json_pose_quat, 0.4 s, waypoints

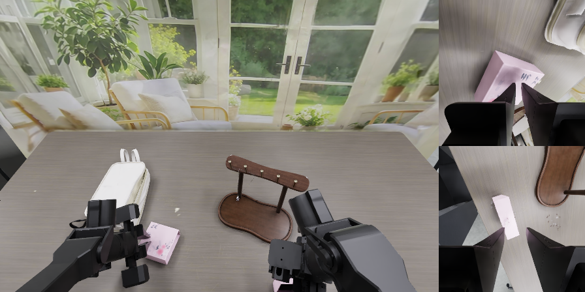R 260 -175 142, 26 -4 -97, 94 -23 26, 30. L 359 208 49, 51 -27 -82, 85 28 44, 8. Camera 67 -1 681, 73 2 -68, 3 -100 0
{"right": {"position": [0.260, -0.175, 0.142], "rotation": [0.097, 0.780, 0.611, 0.089], "gripper": 0.030}, "left": {"position": [0.359, 0.208, 0.049], "rotation": [0.297, 0.596, 0.744, 0.058], "gripper": 0.008}}

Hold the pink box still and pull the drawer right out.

{"right": {"position": [0.265, -0.175, 0.139], "rotation": [0.003, 0.968, 0.250, -0.020]}}
